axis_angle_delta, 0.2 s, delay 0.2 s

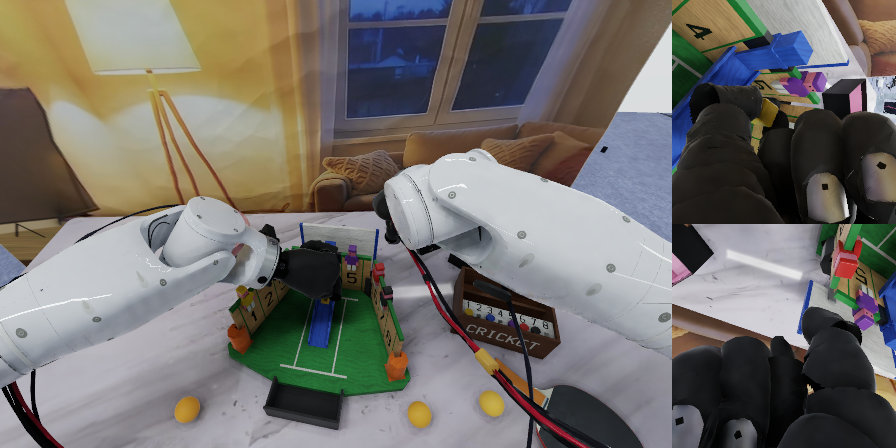R 552 -111 226, -1 0 -100, -94 34 0, 23, tips -54 -114 190, -44 -146 199, -50 -116 104, -25 -109 113, -14 -106 107. L 520 22 152, 60 -10 -80, -17 -99 0, 14, tips -16 125 205, -5 135 201, -23 116 122, -2 109 119, 11 106 111. Camera 164 -9 619, 72 1 -69, 0 -100 -2

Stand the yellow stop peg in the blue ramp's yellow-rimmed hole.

right position: 0.0 0.0 0.0; gripper: 2.5; thumb: 0.1 -0.1 0.0; index: 0.0 0.0 0.0
left position: -0.4 0.1 -0.9; rotation: -0.04 -0.15 -0.99 3.1; gripper: 0.0; thumb: 0.0 0.0 0.0; index: 0.0 0.0 0.0
